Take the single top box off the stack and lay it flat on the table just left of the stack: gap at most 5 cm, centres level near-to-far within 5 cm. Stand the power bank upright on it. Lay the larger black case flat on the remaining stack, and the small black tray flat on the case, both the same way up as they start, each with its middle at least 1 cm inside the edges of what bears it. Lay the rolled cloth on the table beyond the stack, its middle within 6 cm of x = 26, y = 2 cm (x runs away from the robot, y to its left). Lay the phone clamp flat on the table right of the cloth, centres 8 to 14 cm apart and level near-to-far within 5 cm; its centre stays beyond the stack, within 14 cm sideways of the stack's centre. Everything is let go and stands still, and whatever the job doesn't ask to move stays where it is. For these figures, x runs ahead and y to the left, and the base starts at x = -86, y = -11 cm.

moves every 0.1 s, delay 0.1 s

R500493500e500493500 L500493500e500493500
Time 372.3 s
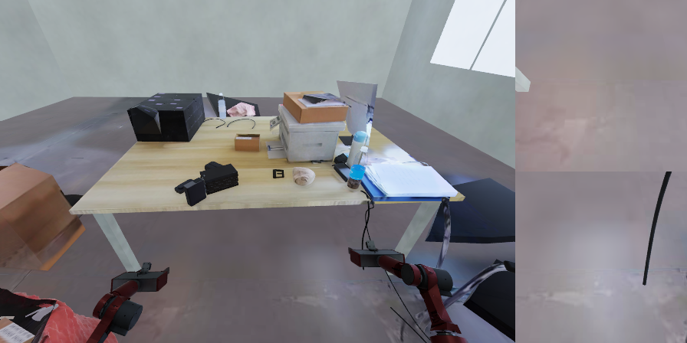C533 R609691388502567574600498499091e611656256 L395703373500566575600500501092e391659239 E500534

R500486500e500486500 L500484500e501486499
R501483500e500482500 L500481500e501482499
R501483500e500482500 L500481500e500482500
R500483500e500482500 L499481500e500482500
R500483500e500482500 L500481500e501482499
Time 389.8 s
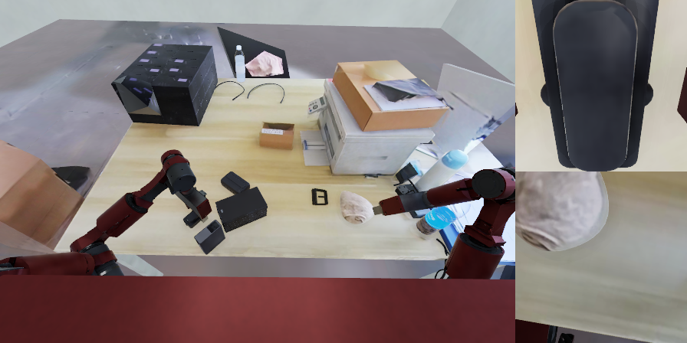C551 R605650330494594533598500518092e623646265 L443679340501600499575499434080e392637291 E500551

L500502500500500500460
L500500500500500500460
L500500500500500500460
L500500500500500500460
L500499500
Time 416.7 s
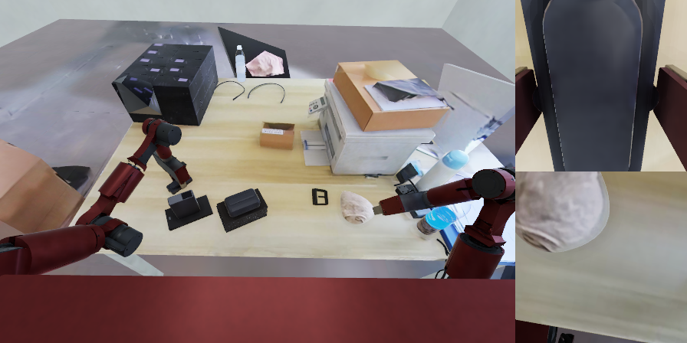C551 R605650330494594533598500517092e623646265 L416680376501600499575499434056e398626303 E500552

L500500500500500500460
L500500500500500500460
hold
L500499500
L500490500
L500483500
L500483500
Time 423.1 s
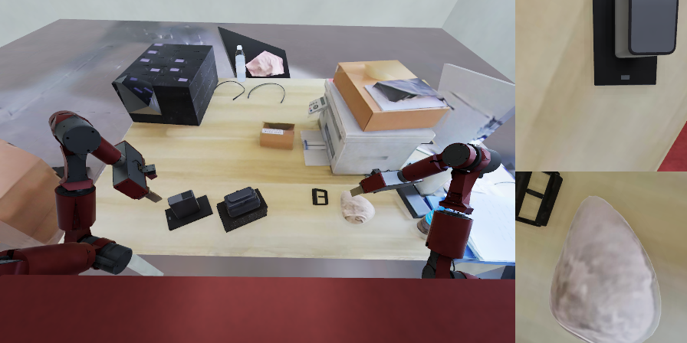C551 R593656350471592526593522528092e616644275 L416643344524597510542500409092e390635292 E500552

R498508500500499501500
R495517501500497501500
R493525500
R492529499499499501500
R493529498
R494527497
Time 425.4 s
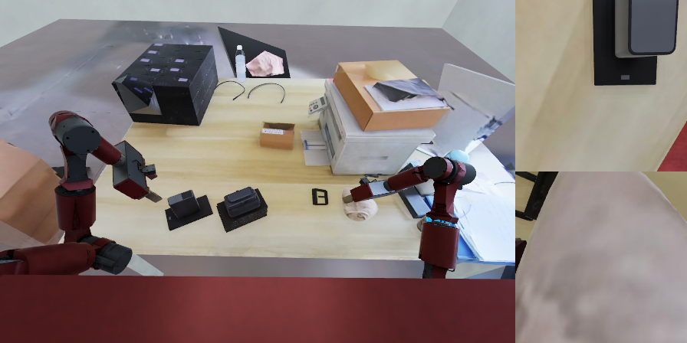C551 R588668350468592524592523532071e612647269 L416643344524597510542500409092e390635292 E500552

R495493503
R489486505
R472486514501502500490
R456490521500504500490
R444494526500506500490
R440498528500509500490
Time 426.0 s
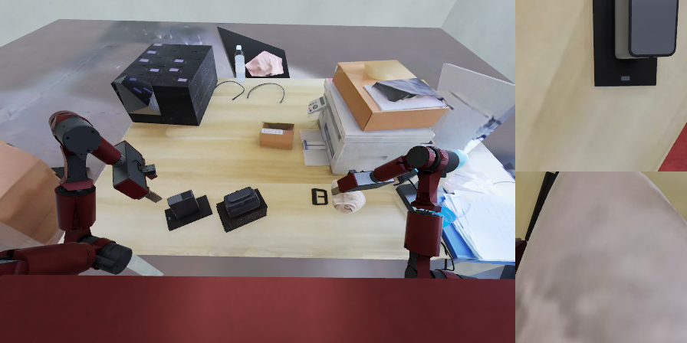C551 R571663358470592527594523525071e601644277 L416643344524597510542500409092e390635292 E500552

R438500528500511500490
R439501528501512500490
R437501528501513499490
R438501527500514499490
R438501528500513500490
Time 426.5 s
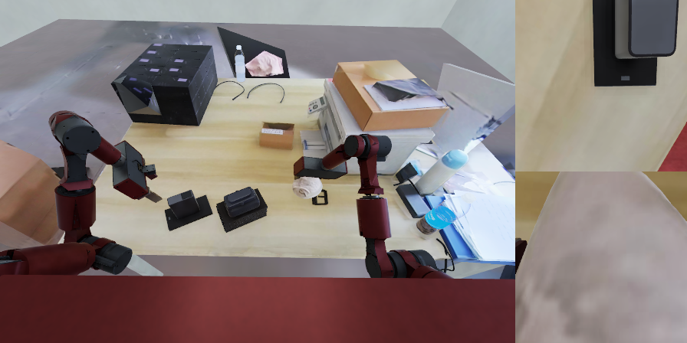C551 R539664374479592533598522501071e576636286 L416643344524597510542500409092e390635292 E500552

R437501529500512500490
R439504527500511500490
R437503528501509500490
R446508524500506500490
R453509521500503500490
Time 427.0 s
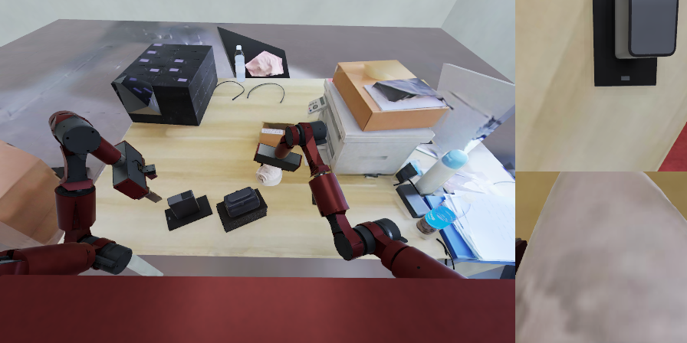C551 R506667389485592537596523482071e557620294 L416643344524597511542500409092e390635292 E500552

R470512513
R484514508
R494512504
R499510500
R500505500500501500522
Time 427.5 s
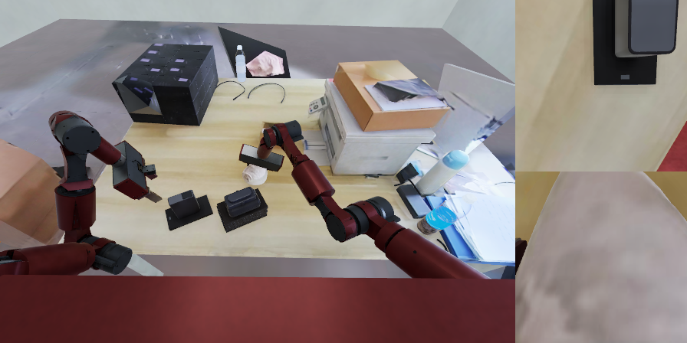C551 R498674393486592537596522481071e552611300 L416643344524597510542500409092e390635292 E500552

R500502500500501500522
R500500500500500500515
hold
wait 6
R502491500
R503483499
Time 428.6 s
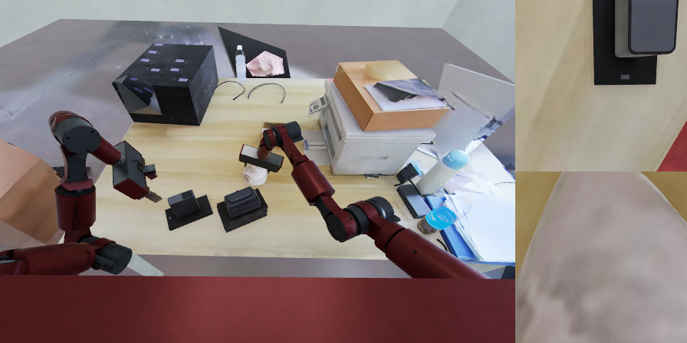C551 R498674393486592537595522480093e552612299 L416643344524597511542500409092e390635292 E500552

R509469497501498500500
R516458495501496499500
R532470486502488499500
R545484479503480498500
R543496479504472498500
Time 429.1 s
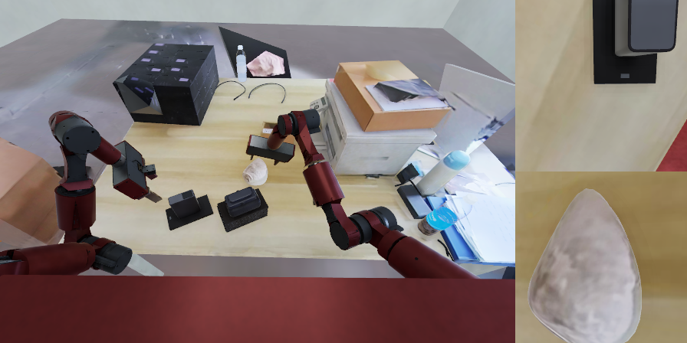C551 R511658387481591537598521499093e559619296 L416643344524597511542500409092e390635292 E500552

R538503481505465497500
R537506482505464497500
R536507483504464497500e539516498
R536507483505464497500e539511500
R536508482505464497500
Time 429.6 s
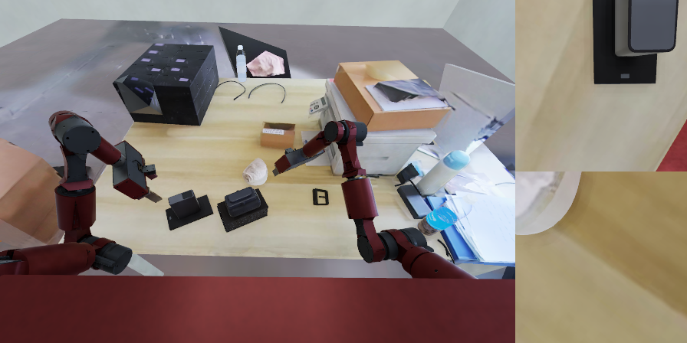C551 R528660378465590528579513560093e578631293 L416643344524597511542500409092e390635292 E500552

R538509481505465496500
R540508481505465497500
R544509478504470498500
R549510476503475497500
R542509479502483498500
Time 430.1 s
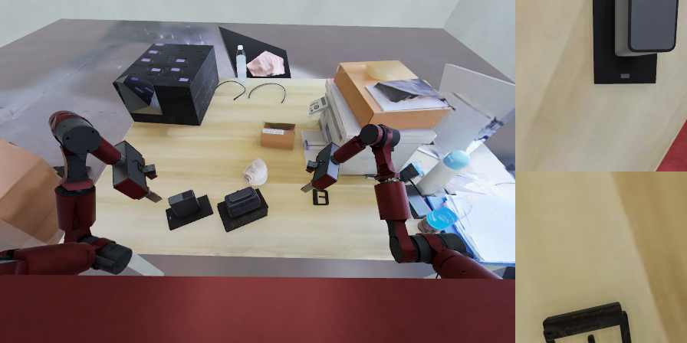C551 R549664367458590511528502596093e599635293 L416643344524597510542500409092e390635292 E500552

R537508483501490499500
R525505488501494499500
R517503492500497499500
R508502496
hold
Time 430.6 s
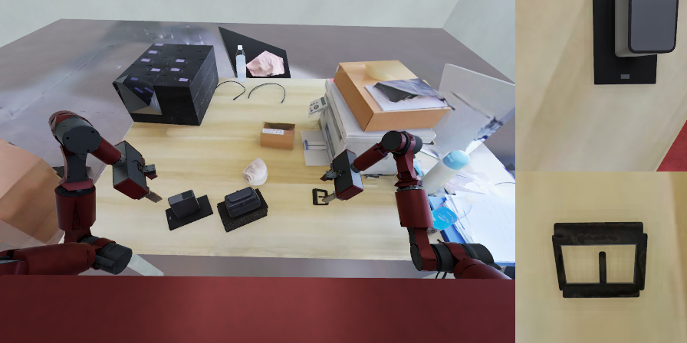C551 R563668360459591505512500599093e611637289 L416643344524597510542500409092e390635292 E500552

hold
hold
R499506500
R499513500
R499517500
R498518500500499500500
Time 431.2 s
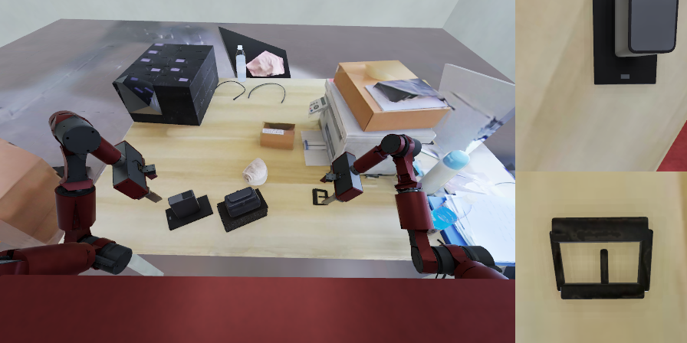C551 R563672360458591505512500599093e611638287 L416643344524597510542500409092e390635292 E500552

R498515499
R498512499
R498510500
R498510500
R498505500500500500460
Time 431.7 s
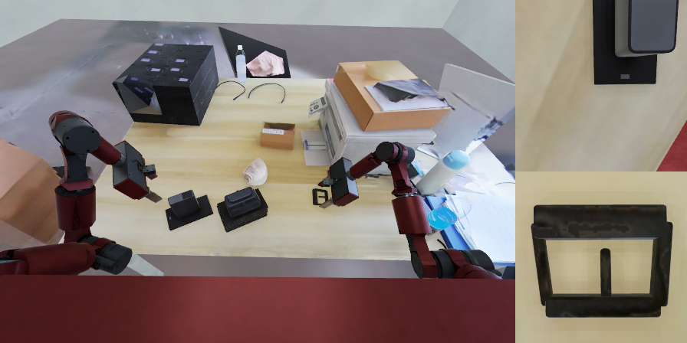C551 R563678360458591505511499599093e611639285 L416643344524597510542500409092e390635292 E500552

R499501500500500500460
R500500500500500500460
R500500500500500500460
R500500500500500500460
R500500500500500500460
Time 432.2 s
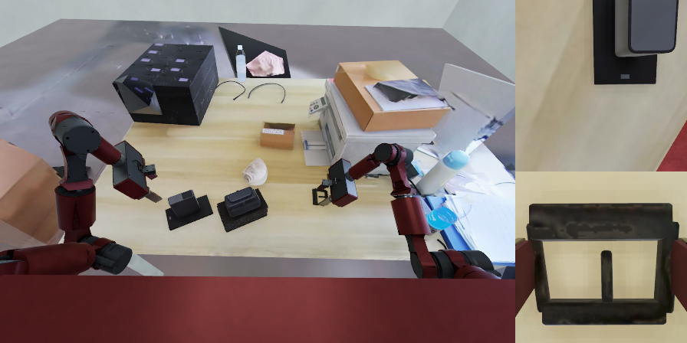C551 R562679360458591505511500599067e611640285 L416643344524597510542500409092e390635292 E500552

R500499500
hold
R502491500
R504483500
R504482500
R504484500
R502491500
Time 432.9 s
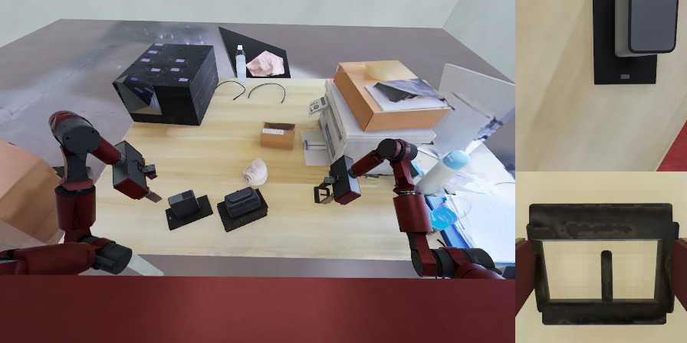C551 R564673359458591505510500599067e611639286 L416643344524597510542500409092e390635292 E500552

R500498500
hold
hold
R493499504
R486499507
R472498514
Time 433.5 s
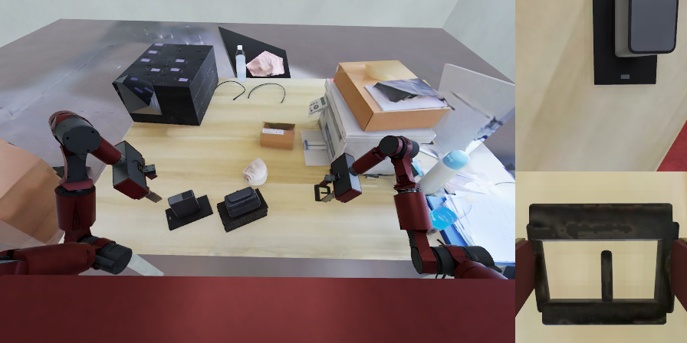C551 R561672361458591505511500599067e608636289 L416643344524597510542500409092e390635292 E500552

R460498520
R451498525
R445498528500498500490
R443498528
R445500527
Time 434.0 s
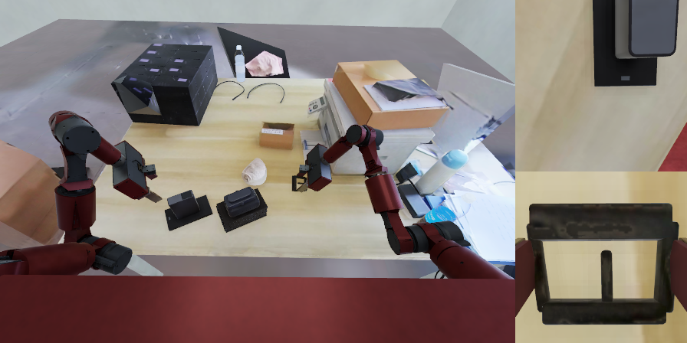C551 R536672374458591504510500600067e593628300 L416643344524597511542500409092e390635292 E500552

R454505522
R463508518500499500490
R477511511
R490512505
R496511501
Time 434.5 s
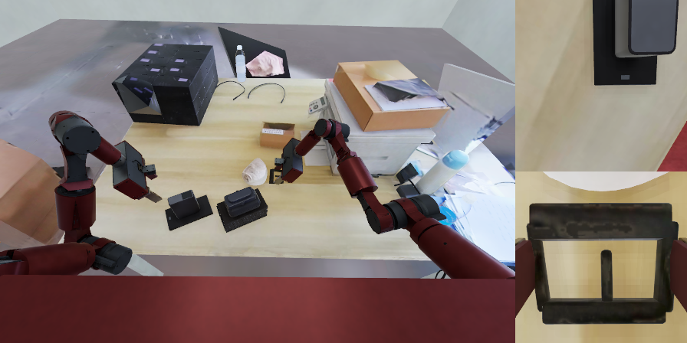C551 R519677382458591504509500600067e580618307 L416643344524597511542500409092e390635292 E500552

R499510499
R500505500500499500526
R500501500500500500526
R500500500500500500518
hold
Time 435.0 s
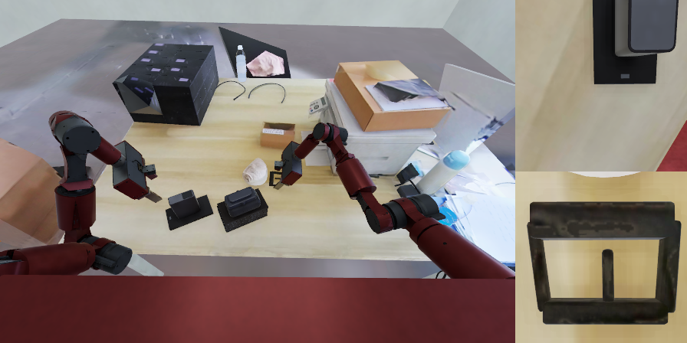C551 R520679382458591504509500600092e580619307 L416643344524597510542500409092e390635292 E500552

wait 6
R502491499
R504483499
R517476487500500499500
R528471475500500498500
R536472466499500492500
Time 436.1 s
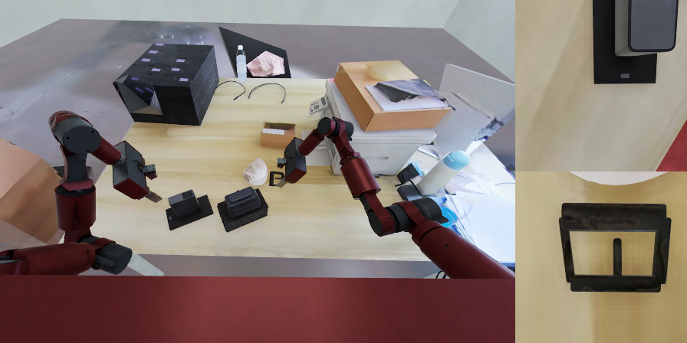C551 R525669377460591504508499600092e584622305 L416643344524597510542500409092e390635292 E500552

R540472462499500486500
R534478466499500489500
R527482472499500494500
R520488481
R512492489e502505494
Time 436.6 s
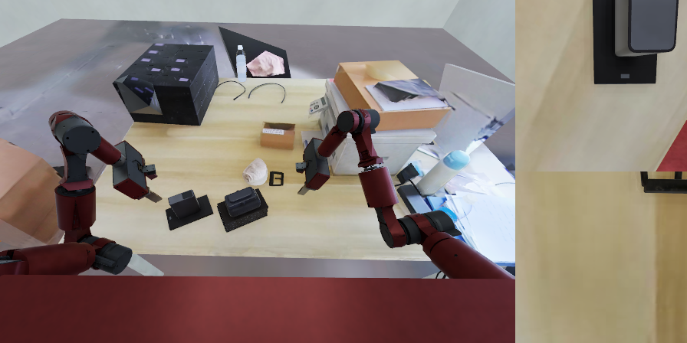C551 R540658362474597502508500600092e591627301 L416643344524597510542500409092e390635292 E500552

R506496495e498503496
hold
hold
hold
hold
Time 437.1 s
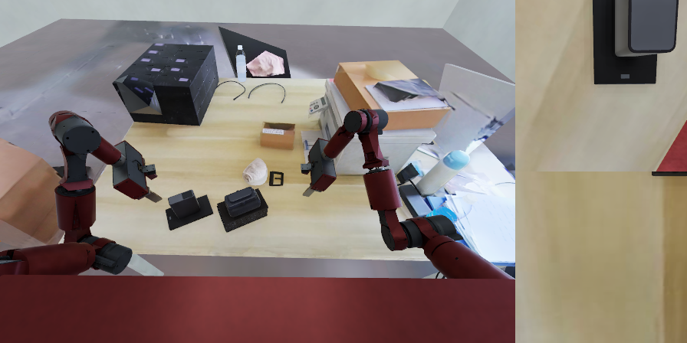C551 R543657360474597502509500600092e592629300 L416643344524597510542500409092e390635292 E500552

hold
hold
hold
hold
hold
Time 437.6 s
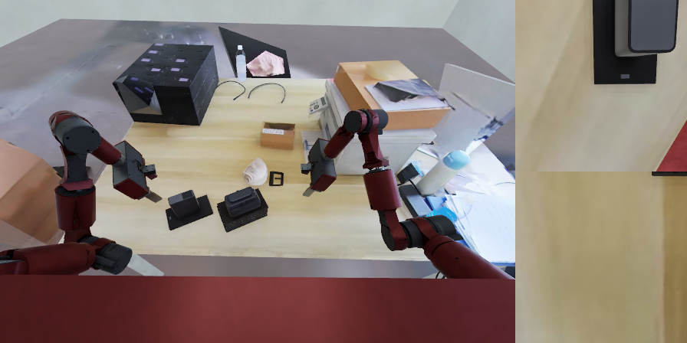C551 R543657360474597502509500600092e592629300 L416643344524597510542500409092e390635292 E500552

hold
hold
hold
hold
hold
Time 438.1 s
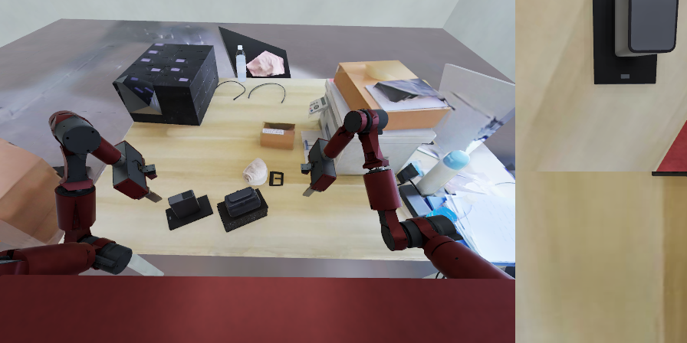C551 R543657360474597502509500600092e592629300 L416643344524597510542500409092e390635292 E500552

done
